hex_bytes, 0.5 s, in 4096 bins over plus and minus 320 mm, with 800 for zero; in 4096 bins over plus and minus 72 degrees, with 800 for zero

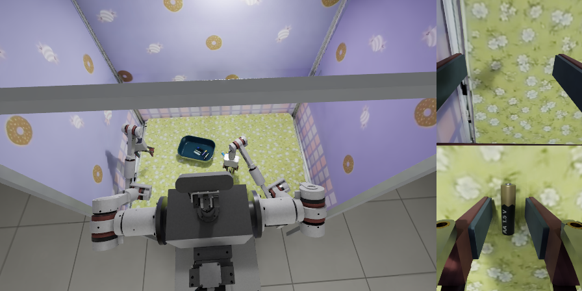R 64 1279 543, 0 100 1, 98 0 -21, 32. L -469 1190 608, 2 100 2, 100 -2 6, 78. Camera 1298, -1 87 50, 100 1 0

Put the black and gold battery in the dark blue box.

8017FD8018028017FDC5E800800800800800800000
